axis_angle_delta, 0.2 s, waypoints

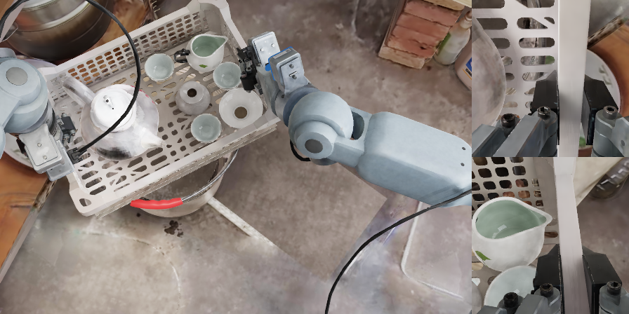R 626 -133 383, 80 13 -59, 15 -99 -1, 13. L 549 231 370, 7 1 -100, -15 99 0, 13. Camera 122 52 1444, 28 -10 -95, -32 -95 0

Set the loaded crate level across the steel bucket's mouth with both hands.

right position: 0.1 -0.1 -0.9; rotation: -0.99 -0.14 0.02 0.4; gripper: 0.0
left position: 0.2 -0.2 -0.6; rotation: -0.96 -0.27 0.01 0.4; gripper: 0.0
